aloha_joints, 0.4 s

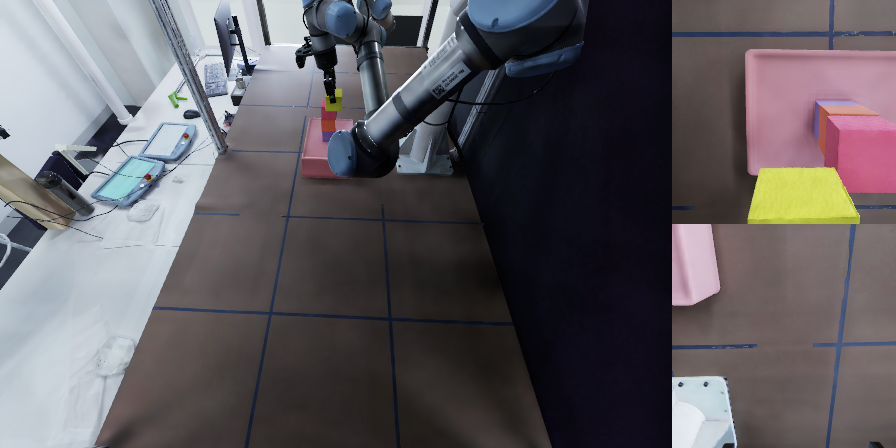R joints 50 -59 130 -154 140 34, 305 -287 330, -44 1 -90, -2 -100 0, 87. L joints -44 -149 -106 -46 -127 -51, 424 79 349, -17 1 -98, -1 -100 0, 54. Camera 380 1057 921, 2 -57 -82, -100 -4 0
[-0.763, -2.594, -1.857, -0.801, -2.221, -0.898, 0.62, 0.867, -1.022, 2.265, -2.681, 2.444, 0.601, 1.00]

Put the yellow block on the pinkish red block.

[-0.716, -2.713, -1.715, -0.855, -2.196, -0.946, 0.17, 0.867, -1.022, 2.265, -2.682, 2.444, 0.601, 1.00]
